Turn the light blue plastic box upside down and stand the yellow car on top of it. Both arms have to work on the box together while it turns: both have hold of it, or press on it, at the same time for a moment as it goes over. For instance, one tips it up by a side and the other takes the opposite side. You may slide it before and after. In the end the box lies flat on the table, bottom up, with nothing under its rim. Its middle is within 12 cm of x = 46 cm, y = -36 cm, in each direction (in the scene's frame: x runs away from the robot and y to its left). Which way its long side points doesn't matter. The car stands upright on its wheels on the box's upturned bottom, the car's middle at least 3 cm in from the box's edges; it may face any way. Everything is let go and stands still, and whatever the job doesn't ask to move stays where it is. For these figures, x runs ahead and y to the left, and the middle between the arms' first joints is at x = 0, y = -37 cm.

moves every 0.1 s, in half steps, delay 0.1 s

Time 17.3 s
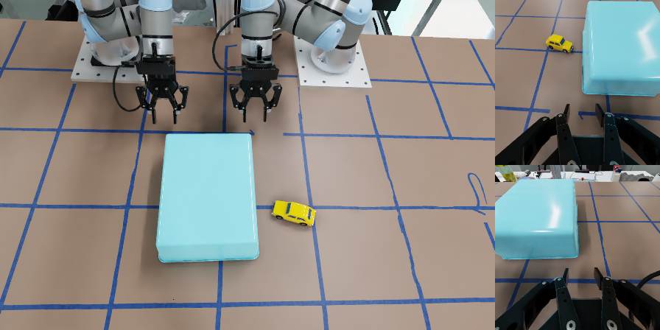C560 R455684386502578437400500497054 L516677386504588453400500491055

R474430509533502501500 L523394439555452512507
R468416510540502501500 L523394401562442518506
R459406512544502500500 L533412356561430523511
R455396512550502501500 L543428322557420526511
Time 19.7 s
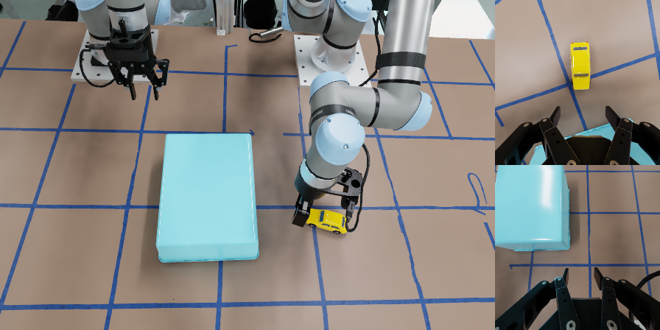C560 R446662389501595469400500498054 L544684325500600500470500405087

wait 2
L512502499
L524502495500498500500
L552504487500494500500
L578506482500492500500
L597516478500492500500
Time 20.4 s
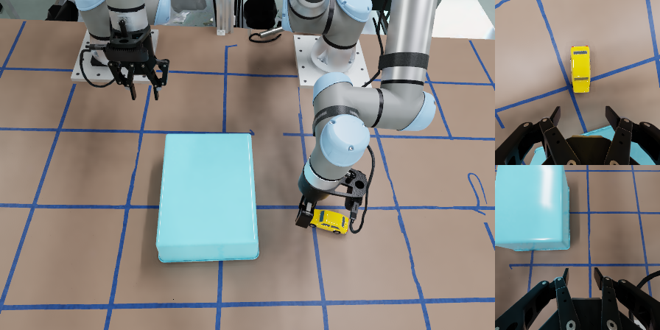C560 R446662389501595469400500498054 L547684324500600500470500404087

L607526475500492500500
L594542480500494500496
L576554483
L554558489500498500492
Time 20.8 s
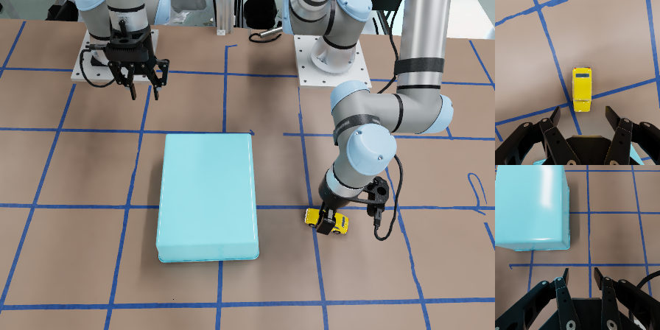C560 R446662389501595469400500498054 L559687321500600500474500404087

L534558493500500500491
L520548498500500500494
L512538499500500500495
L506524501500500500460
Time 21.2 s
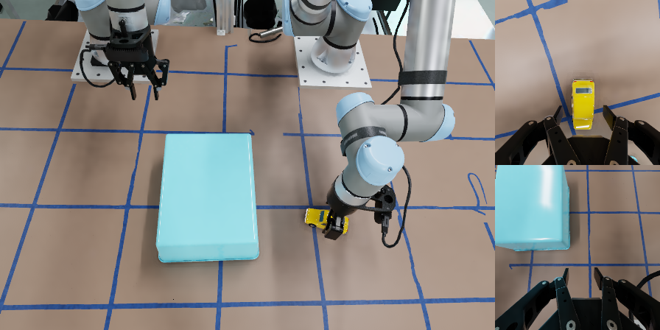C560 R446662389501595469400500498054 L564693320500600500474500403079

L504514502500500500460
L501508502500500500460
L501504502500500500460
L500502503500500500460
